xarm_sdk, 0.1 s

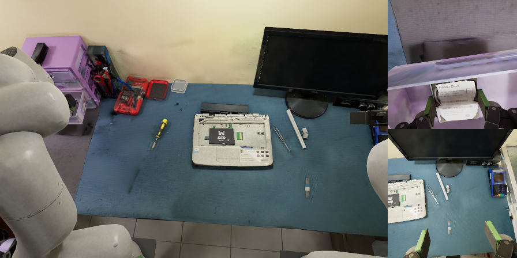R 349 -361 412, 50 -1 -87, 3 -100 2, 88. L 542 648 89, 7 0 -100, -4 100 0, 69. Camera -3 -5 983, 47 10 -88, 9 -99 -7
right.set_servo_cartesian([349.4, -361.0, 411.9, 178.5, -29.7, 2.4])
right.set_gripper_position(850)
left.set_servo_cartesian([541.6, 647.6, 89.5, 180.0, 3.9, -177.5])
left.set_gripper_position(669)

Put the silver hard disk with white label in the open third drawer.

left.set_servo_cartesian([542.7, 647.8, 88.0, 180.2, 4.2, -177.6])
left.set_gripper_position(282)
